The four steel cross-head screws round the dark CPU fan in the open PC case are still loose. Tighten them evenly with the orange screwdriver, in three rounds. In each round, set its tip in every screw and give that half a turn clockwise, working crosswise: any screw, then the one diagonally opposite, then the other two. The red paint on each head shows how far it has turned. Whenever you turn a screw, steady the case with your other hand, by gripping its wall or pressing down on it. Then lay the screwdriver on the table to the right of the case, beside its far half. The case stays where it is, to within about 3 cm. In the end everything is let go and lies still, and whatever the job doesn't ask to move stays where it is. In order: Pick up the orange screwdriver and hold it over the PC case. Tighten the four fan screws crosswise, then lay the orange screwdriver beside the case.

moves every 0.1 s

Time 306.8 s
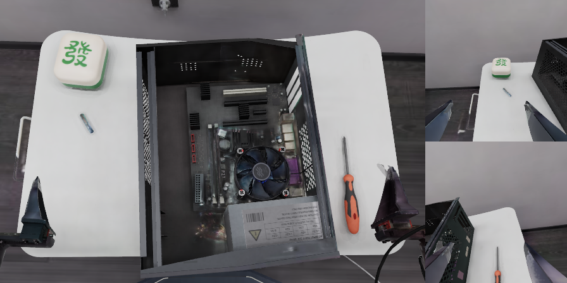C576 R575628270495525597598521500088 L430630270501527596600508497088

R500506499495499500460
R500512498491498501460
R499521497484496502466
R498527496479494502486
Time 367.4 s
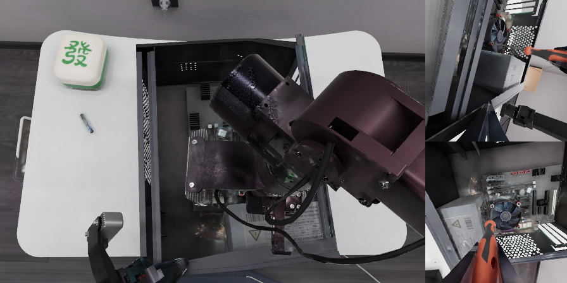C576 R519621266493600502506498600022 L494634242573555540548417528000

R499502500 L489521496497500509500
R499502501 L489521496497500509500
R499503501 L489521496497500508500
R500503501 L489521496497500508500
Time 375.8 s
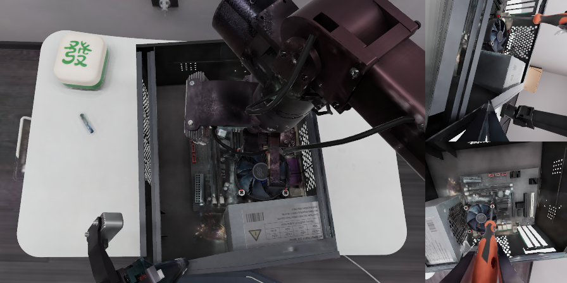C576 R518621284494600503504497600022 L494634242573555541548417527000

R500502501 L489521496497500508500
R500502501 L489521496497500508500
R500503501 L489521495497500508500
R500503500 L489521496497500509500
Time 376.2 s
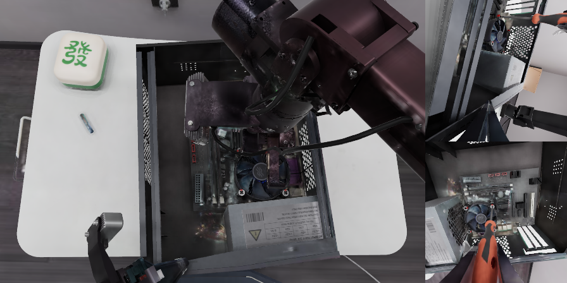C576 R518622284494600503504497600022 L494634242573555541548416527000

L489521496497500509500
L489521496497500509500
L489521495497500508500
R500501500 L489521496497500508500
L489521496497500509500
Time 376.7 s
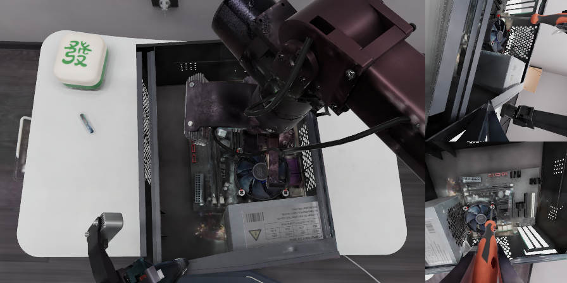C576 R518622284494600503504497600022 L494634242573555541548416527000

R500501500 L489521496497500509500
R500501500 L489521496497500509500
R500502500 L489521495497500508500
R500502500 L489521496497500508500
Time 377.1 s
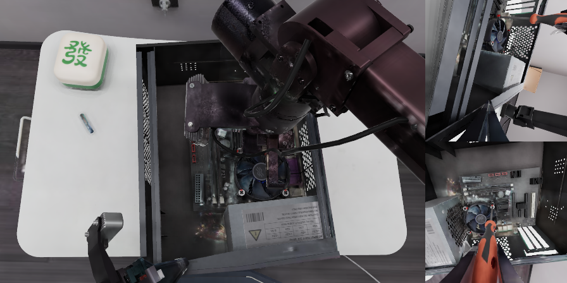C576 R518623284494600503504497600022 L494634242573555541548417527000

R500503501 L489521496497500508500
R500504501 L489521496497500509500
R499504501 L489521496497500509500
R499503501 L489521495497500509500
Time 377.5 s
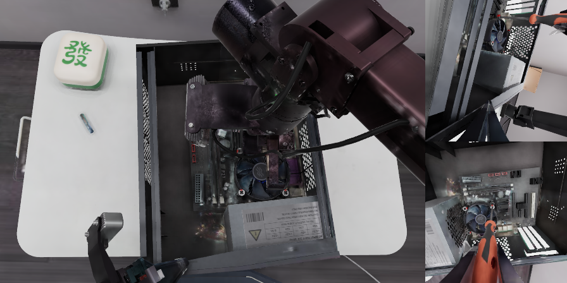C576 R518623284494600503504497600022 L494634242573555541548417527000

R499503501 L489521495497500508500
R499503501 L489521496497500508500
R499503501 L489521496497500508500
R499503501 L489521495497500509500
R499503501 L489521496497500509500
R499503501 L489521496497500509500
R499503501498522501490 L489521496497500508500
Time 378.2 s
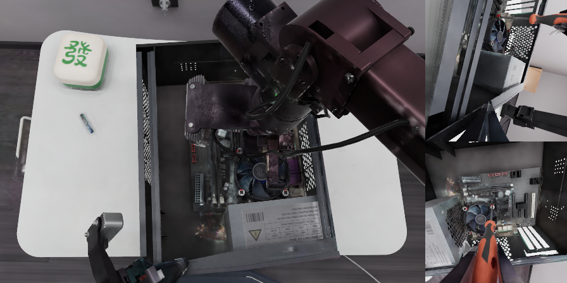C576 R518623284494600503508497600022 L494634242573555541548417527000

R499503501496543502490 L489521496497500508500
R499503500495559503490 L489521496497500508500
R499503500494564503490 L489521495496501509500
R499502501494567503490 L489521496496500509500
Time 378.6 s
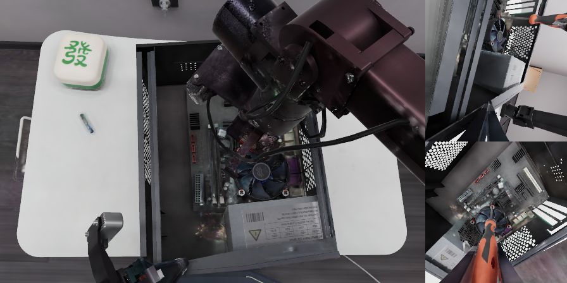C576 R518623283493600503569503573022 L494634242573555541548417527000

R499502500494568503490 L489521495497500509500
R499503500494568503490 L489521496497500508500
R499503500494568503490 L489521496497500508500
R499502501494568503490 L489521495497500508500
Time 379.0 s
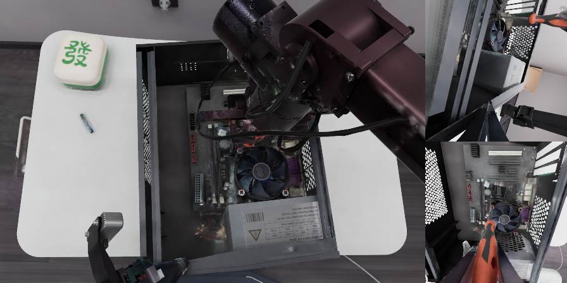C576 R518623283491600503600509498022 L494634242573555540548417527000

R499502500494568503490 L489521496497500509500
R499503500494568503490 L489521496497500509500
R499503500494568503490 L489521496497500509500
R499502500494568503490 L489521496497500508500
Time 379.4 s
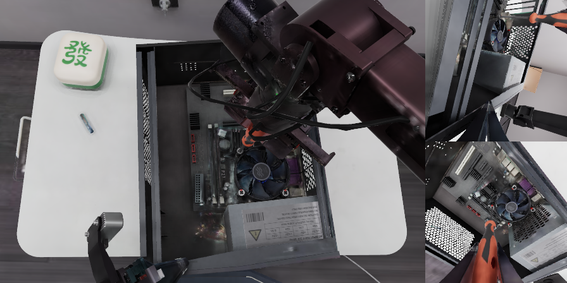C576 R517623283490599504565509425022 L494634242573555540548417527000

R499503500494568503490 L489521496497500508500
R499503500494563503490 L489521495497500508500
R499503500494558503490 L489521495497500509500
R499499499496536502490 L489521496497500509500
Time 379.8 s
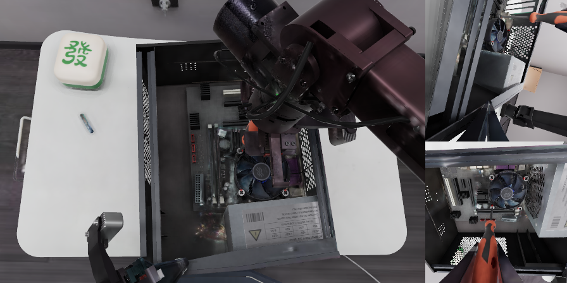C576 R516623283491599505498505400022 L494634242573555541548417527000

R499496499498516501490 L489521496497500509500
R500493499499505500490 L489521496497500508500
R500490498 L489521496497500508500
R500490498500484499490 L489521495497500508500
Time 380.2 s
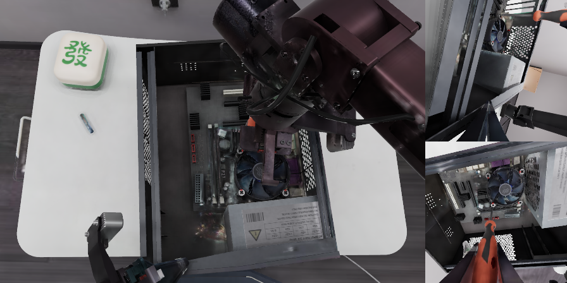C576 R516621284490599505491505400022 L494634242573555541548417527000

R501492497502466497490 L489521496497500509500
R505496494503455496490 L489521496497500509500
R507498492503452496490 L489521495497500509500
R512498489504447497490 L489521496497500508500
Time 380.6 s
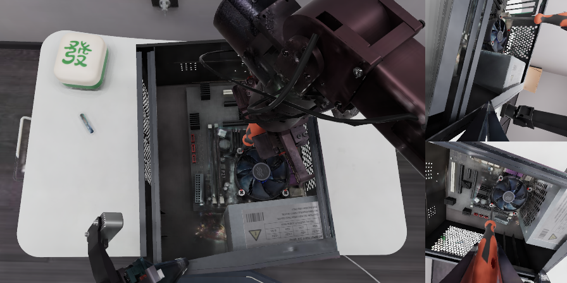C576 R517621282490599503542507410022 L494634242573555541548417527000

R516496486505442497490 L489521496497500508500
R519496483505440498490 L489521495497500508500
R520497482505439498490 L489521496497500509500
R522497481505439498490 L489521496497500509500
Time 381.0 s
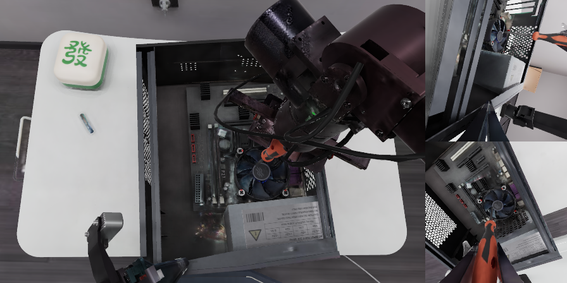C576 R525620276490600502592509461022 L494634242573555541548417527000

R523497481506439498490 L489521495497500509500
R523497481506438499490 L489521496497500509500
R521497482506438499490 L489521496497500509500
R518498484506438498490 L489521496497500508500
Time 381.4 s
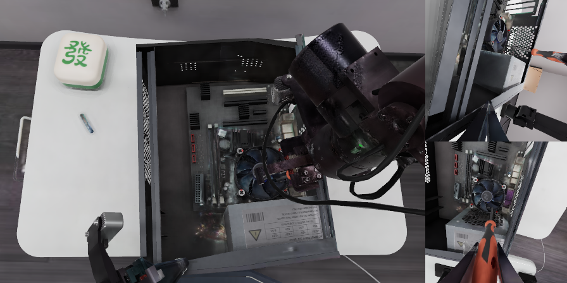C576 R534620269491600501593508535022 L494634242573555541548417527000

R516498486506439498490 L489521495497500508500
R512499490506439498490 L489521496497500508500
R508501494505439498490 L489521496497500509500
R504502497505443498490 L489521496497500509500
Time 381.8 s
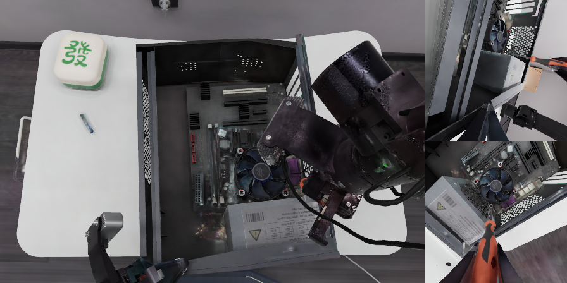C576 R538621267492600502545502589022 L494634242573555541548417527000

R501502499505447499490 L489521496497500508500
R500500499503467500490 L489521495497500508500
R500500499501485500490 L489521495497500508500
R500499498500496500490 L489521496497500509500
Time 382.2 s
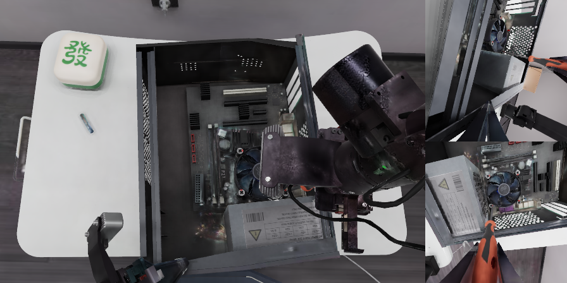C576 R538621267492600502510498599022 L494634242573555541548416527000

R500499498 L489521496497500509500
R500498498 L489521496497500509500
R500498498 L489521496497500509500
R500499498 L489521496497500508500
L489521495497500508500
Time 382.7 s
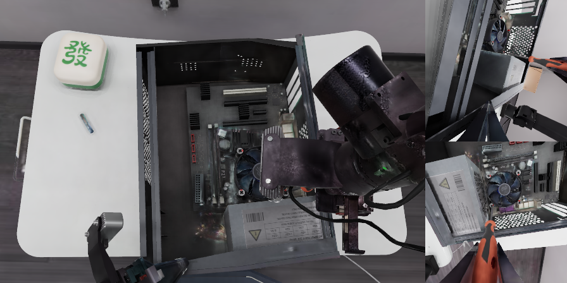C576 R538621267492600502509498600022 L494634242573555541548417527000

L489521496497500508500
L489521496497500509500
L489521495497500509500
L489521496497500509500
L489521496497500509500
R498500500 L489521495497500508500
R497500500 L489521495497500508500
R497501500 L489521496497500508500
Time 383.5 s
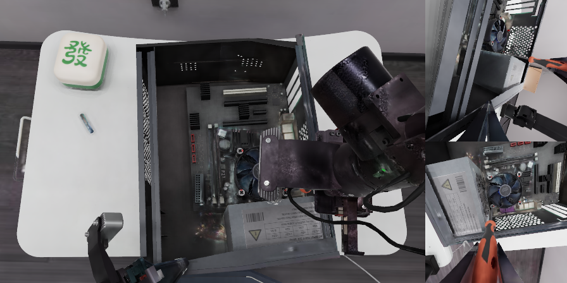C576 R538621266492600502508498600022 L494634242573555541548416527000

L489521496497500509500
R500502501 L489521495497500509500
R500502501 L489521496497500509500
R500503501 L489521496497500509500
R500503501 L489521495497500508500
R500503501 L489521496497500508500
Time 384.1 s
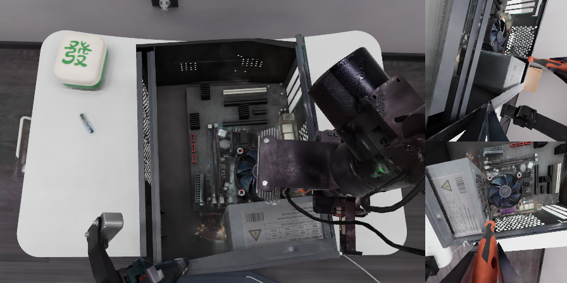C576 R537621266492600502508498600022 L494634242573555541548417527000

L489521496497500508500
L489521496497500509500
L489521495497500509500
R501502500 L489521496497500509500
R501502500 L489521496497500508500
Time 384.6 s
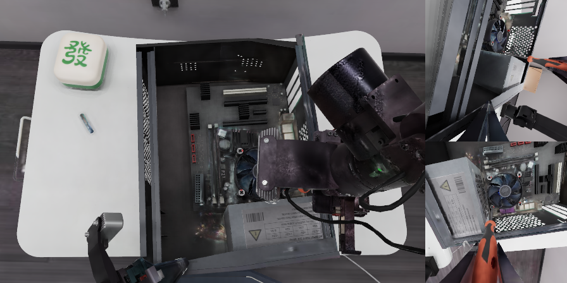C576 R537622266492600502509499600022 L494634242573555541548417527000

L489521496497500508500
R500501500 L489521495497500508500
R500502500 L489521495496501509500
R500503500 L489521496496500509500
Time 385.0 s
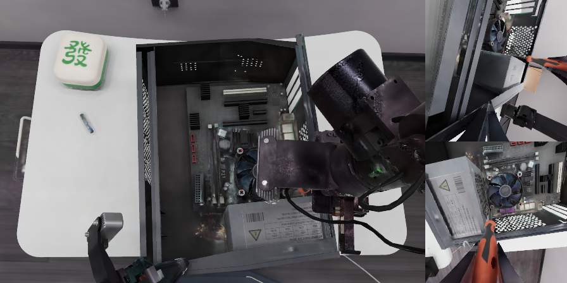C576 R537623266492600502509499600022 L494634242573555541548417527000

R500504500 L489521496497500509500
R499504500 L489521495497500508500
R499502501 L489521496497500508500
R499502501 L489521496497500508500
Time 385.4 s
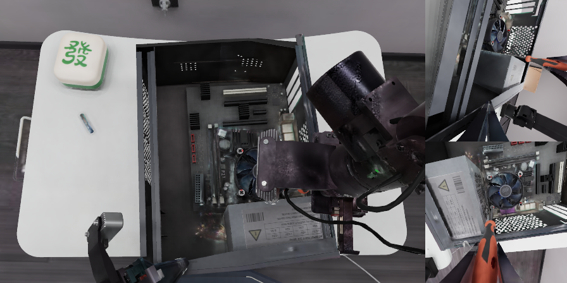C576 R537623266492600502509499600022 L494634242573555541548417527000

R499502501 L489521495497500509500
R499502500 L489521495497500509500
R499502501 L488521496497500509500
R499502501 L489521496497500508500
R499502501 L489520496497500508500
L489521496497500508500
R499502500498521501490 L489521495497500509500
R499502500496542502490 L489521495497500509500
R499502500494558503490 L489521496497500509500
R499502500494563503490 L489520496497500508500
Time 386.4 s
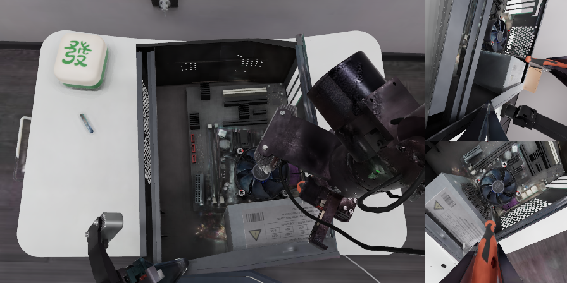C576 R538623266491600502556504583022 L494634242573555541548417527000

R498502500493566503490 L489521495497500508500
R498501500493566503490 L489521496497500508500
R498501500493567503490 L489521496497500509500
R498502500493567502490 L489521495497500509500
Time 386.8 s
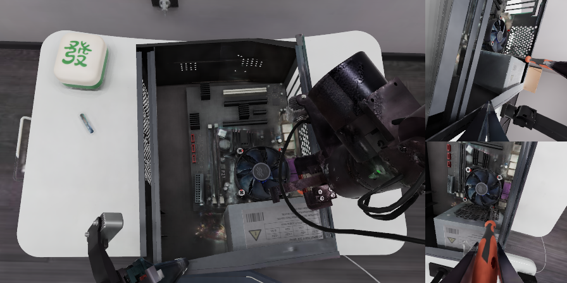C576 R537623265490599502598510515022 L494634242573555541548417527000

R498502500493567503490 L489521495497500509500
R499501501493566503490 L489521496497500508500
R499502501493566503490 L488521496497500508500
R498502501493566502490 L489521496497501508500
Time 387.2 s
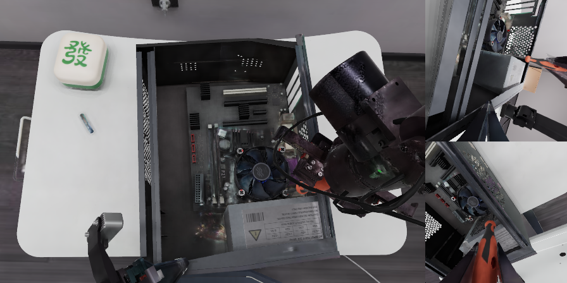C576 R537623265489599502578510438022 L494634242573555541548416527000

R498502501493566502490 L489521495496500509500
R499502501493567502490 L489521495497500509500
R499502501493562502490 L489521496497500509500
R499502500494557502490 L489521496497500509500
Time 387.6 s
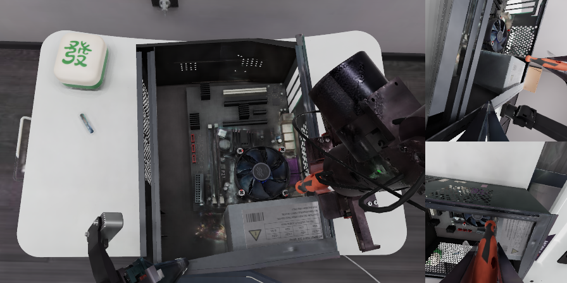C576 R536623265489599504510505401022 L494634242573555541548417527000

R499498500496535501490 L489521496497500509500
R499495500498516501490 L489521496497500508500
R499492499499504500490 L489521495497500508500
R500489499 L489521495497500508500
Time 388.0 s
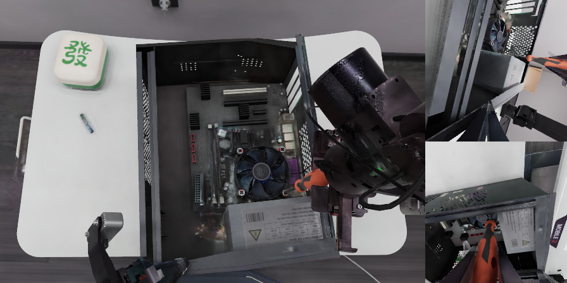C576 R535622266488599504488502401022 L494634242573555541548416527000

R501490498501483499490 L489521496497500509500
R502492498503466498490 L489521496497500509500
R503495500505453497490 L489521495497500509500
R503497503506447497490 L489521495497500509500
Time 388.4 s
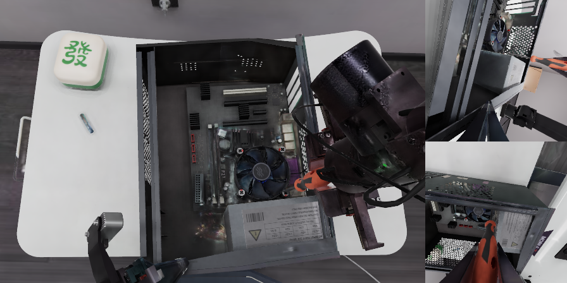C576 R535620266488599503528506404022 L494634242573555541548417527000

R503498509506440496490 L488521496497500509500
R503498514507435495490 L488521496497500508500
R504498518508432495490 L489520496497500508500
R505498520508431495490 L489520496497500508500
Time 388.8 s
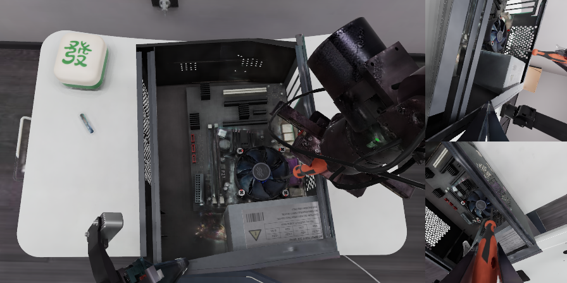C576 R535620271488599502587511452022 L494634242573555541548416527000

R505498522508430494490 L489520496497500509500
R504498522508430494490 L489521496497500509500
R504497520507430494490 L489520496497500508500
R504497518507430494490 L489520496497500508500
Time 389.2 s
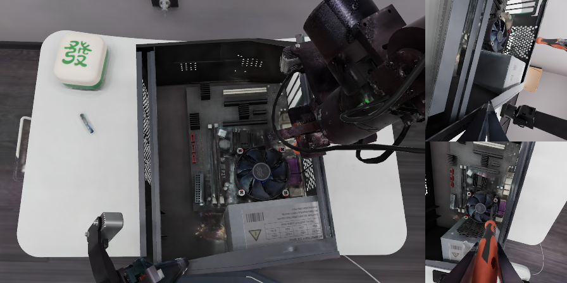C576 R536620280491600503593507535022 L494634242573555541548417527000

R504499513506430494490 L489521495497500509500
R504501509506431494490 L489521495497500509500
R503501505505435495490 L489521496497500509500
R502501503505440496490 L489520496497500508500
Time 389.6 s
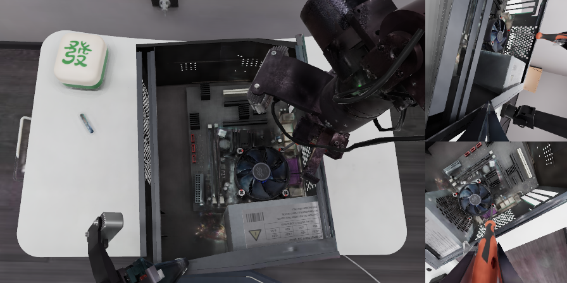C576 R536621284494600503538500592022 L494634242573555541548417527000

R502500502504463497490 L489521496497500508500
R502500501502483498490 L489521495497500508500
R502499500501495499490 L489521495497500508500
R502498499 L489521496497500509500
